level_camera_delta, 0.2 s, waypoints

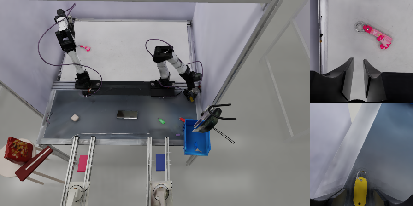R 286 1386 744, 26 70 -66, -93 0 -37, 46. L -693 1250 1262, -8 91 41, 98 0 18, 16. Camera 1406, 0 89 45, 100 0 0

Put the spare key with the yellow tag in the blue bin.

R500505504504498502500 L500500500500500500501
